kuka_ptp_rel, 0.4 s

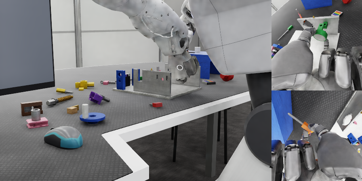R joints 139 -5 -92 108 -24 -24 -23, 448 -292 132, -8 -26 -96, -92 38 -3, 10, tips -47 -87 192, -46 -105 193, -28 -79 94, -8 -80 88, 11 -86 81. L joints 81 -31 -24 107 77 -37 3, 313 -100 81, 36 -92 -17, -52 -5 -85, 37, tips -51 76 191, -51 126 193, -26 85 90, -5 87 85, 13 92 75. Camera -397 926 251, 67 -72 -20, -73 -68 0

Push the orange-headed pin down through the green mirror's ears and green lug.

R: GRIP(0.0)
L: PTP_REL {A1 -0.54, A2 0.59, A3 -0.36, A4 -1.17, A5 -0.56, A6 0.64, A7 -0.36}
L: GRIP(24.1)
